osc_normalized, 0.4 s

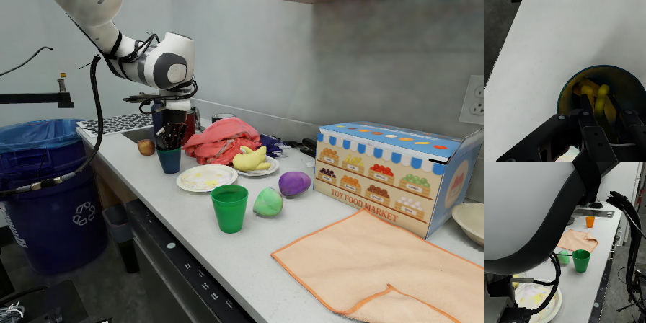R 545 404 63, -9 23 -97, 94 35 0, 21. Camera 163 -340 351, 63 68 -37, 73 -69 -2

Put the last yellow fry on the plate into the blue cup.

[0.001, -0.007, 0.092, 0.000, 0.000, 0.000, 0.53]
